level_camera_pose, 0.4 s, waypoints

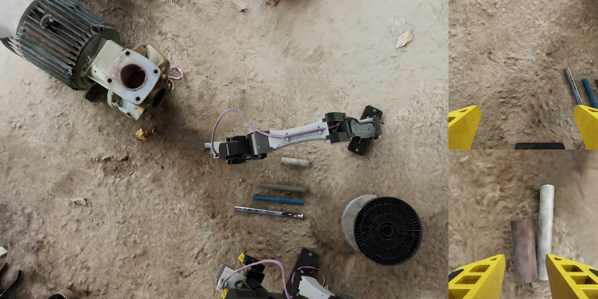R 18 1328 109, -39 92 -1, -4 -1 100, 41. L 32 1093 -282, -43 88 20, 45 1 89, 94. Camera 1404, 0 100 9, 100 0 0
R505832277461592499496499600041 L508773179457588520545501589094

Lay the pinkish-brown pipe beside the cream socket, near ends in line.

R505843275461592496488499599040
